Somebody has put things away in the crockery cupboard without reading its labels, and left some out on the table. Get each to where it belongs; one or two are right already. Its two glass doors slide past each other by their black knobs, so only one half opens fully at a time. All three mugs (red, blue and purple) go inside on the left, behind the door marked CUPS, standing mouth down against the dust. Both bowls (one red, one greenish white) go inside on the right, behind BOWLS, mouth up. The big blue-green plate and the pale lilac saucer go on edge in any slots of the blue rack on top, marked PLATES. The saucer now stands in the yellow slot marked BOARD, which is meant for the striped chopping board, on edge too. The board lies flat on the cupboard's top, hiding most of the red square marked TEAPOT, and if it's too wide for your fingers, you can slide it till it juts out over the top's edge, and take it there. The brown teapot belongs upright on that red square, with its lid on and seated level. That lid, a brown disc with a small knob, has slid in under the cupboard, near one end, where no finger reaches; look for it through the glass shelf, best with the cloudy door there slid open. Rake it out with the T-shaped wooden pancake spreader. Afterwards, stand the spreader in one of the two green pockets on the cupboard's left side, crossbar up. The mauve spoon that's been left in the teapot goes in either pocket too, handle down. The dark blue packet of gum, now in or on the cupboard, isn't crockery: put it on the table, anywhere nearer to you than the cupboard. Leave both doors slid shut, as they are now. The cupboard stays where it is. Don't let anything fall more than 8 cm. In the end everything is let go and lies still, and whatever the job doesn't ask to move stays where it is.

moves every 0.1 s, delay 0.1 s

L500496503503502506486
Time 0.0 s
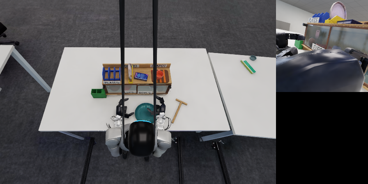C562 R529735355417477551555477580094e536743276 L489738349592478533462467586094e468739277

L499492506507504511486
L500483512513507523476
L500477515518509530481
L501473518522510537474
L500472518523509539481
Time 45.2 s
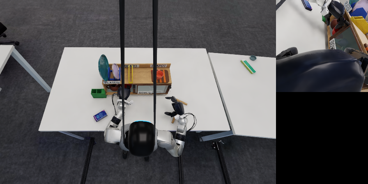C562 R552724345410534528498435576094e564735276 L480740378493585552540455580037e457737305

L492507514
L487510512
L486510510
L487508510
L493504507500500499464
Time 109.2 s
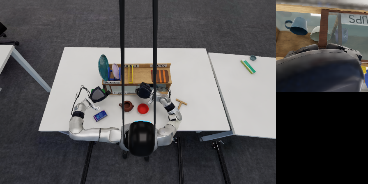C562 R511720377500566575400507494015e563716323 L446717357509589545588472537037e425680292

R479495501 L500500500500500500505
R489493498503500501531 L500500500500500500505
R497491497503500500531 L500500500500500500505
R498493496502499500522 L500500500500500500505
R498497497501500499515 L500500500500500500505
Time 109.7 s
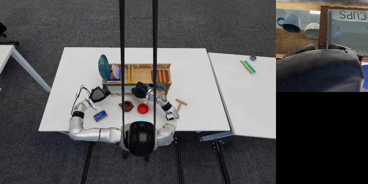C562 R506718376500564577400505495029e560717325 L446717357509589545588472537037e425680292

R497499498501500499510 L500500500500500500505
R497499498501499499508 L500500500500500500505
R497500498501499500506 L500500500500500500505
R497500498500499500506 L500500500500500500505
R497500499500500500505 L500500500500500500505
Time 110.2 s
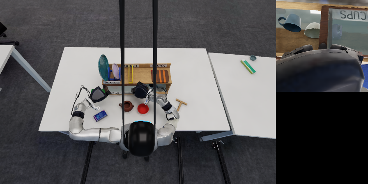C562 R506718376500564577400506495036e560717325 L446717357509589545588472537037e425680292

R498501500500500500505 L500500500500500500505
R499500500500500500505 L500500500500500500505
R500500500500500499505 L500500500500500500505
R500501500500500500505 L500500500500500500505
R500494493 L500500500500500500505
R499487487 L500500500500500500505
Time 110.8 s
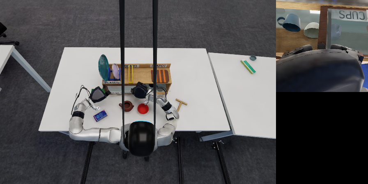C562 R506717376500564577400506495037e560717325 L446717357509589545588472537037e425680292

R500485481499500502500 L500500500500500500505
R502487480499502503500 L500500500500500500505
R510497480496507509496 L500500500500500500505
R517506480494511515500 L500500500500500500505
R525517486490519522493 L500500500500500500505
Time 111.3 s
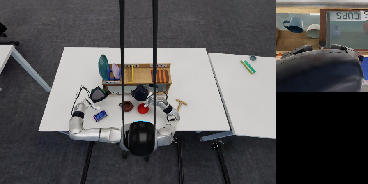C562 R507714368500566575400500500037e561720321 L446717357509589545588472537037e425680292

R528522492489524527494 L500500500500500500505
R531525502489529528492 L500500500500500500505
R531524508490531527493 L500500500500500500505
R532525512491533525495 L500500500500500500505
R533529513491534524500 L500500500500500500505
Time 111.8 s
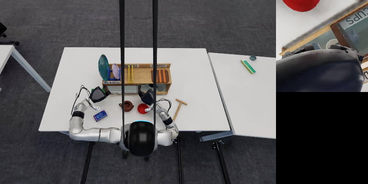C562 R520726366498579562416465542030e560735305 L446717357509589545588472537037e425680292

R535533516492536522500 L500500500500500500505
R536536518493536520500 L500500500500500500505
R524526521496527513500 L500500500500500500505
R512516522497517506500 L500500500500500500505
R503507514499507501500 L500500500500500500505
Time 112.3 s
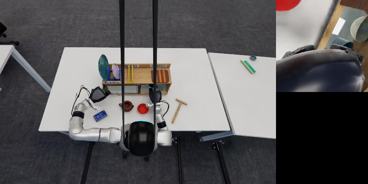C562 R533739374501584554460451577030e549741298 L446717357509589545588472537037e425680292

R499505504 L500500500500500500505
R497503499 L500500500500500500505
R496501498e504499500 L500500500500500500505
R495501498 L500500500500500500505
R493501498 L500500500500500500505
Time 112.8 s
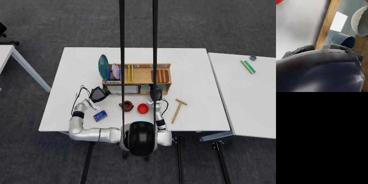C562 R535740376504585553465451580030e548741301 L446717357509589545588472537037e425680292

R494500498 L500500500500500500505
R497500499 L500500500500500500505
R498500499 L500500500500500500505
L500500500500500500505
L500500500500500500505
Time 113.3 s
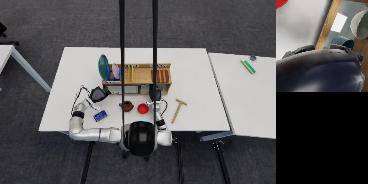C562 R533740376503584553463451579030e548741301 L446717357509589545588472537037e425680292

L500500500500500500505
L500500500500500500505
R499500508 L500500500500500500505
R498500516500501500500 L500500500500500500505
R498501520 L500500500500500500505
R499502520499503501500 L500500500500500500505
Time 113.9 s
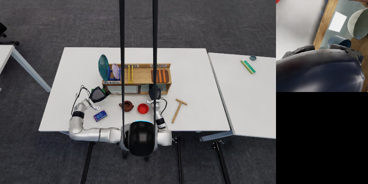C562 R533740379503584554463451579030e548740304 L446717357509589545588472537037e425680292

R500501518 L500500500500500500505
R499501517e501491516 L500500500500500500505
R502503514e505492513 L500500500500500500505
R502505512 L500500500500500500505
R505509509 L500500500500500500505
